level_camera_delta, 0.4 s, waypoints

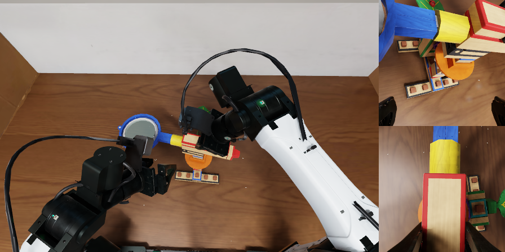R 21 503 235, -48 87 11, 24 0 97, 31. L -84 522 176, 55 62 56, 83 -42 -35, 79. Camera 754, -2 87 49, 100 2 0

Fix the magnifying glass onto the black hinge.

R499501501501499501525 L501498500500500500501
